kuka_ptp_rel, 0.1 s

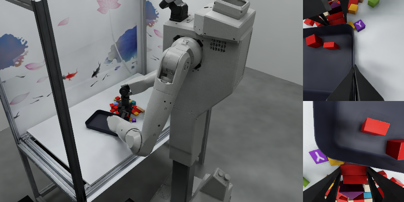R joints -29 -24 60 69 39 -14 68, 525 -78 18, -4 9 -100, 93 37 0, 59. L joints 5 31 -40 -85 -14 12 44, 445 66 31, 17 -61 -78, -99 -12 -12, 3. Torso joints -135. Base. Camera -518 1278 1311, 43 -71 -56, -86 -52 0

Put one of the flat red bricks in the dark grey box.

R: PTP_REL {A1 0.03, A2 -0.53, A3 -0.09, A4 1.99, A5 0.41, A6 -1.08, A7 1.53}
R: GRIP(48.9)
L: GRIP(0.0)
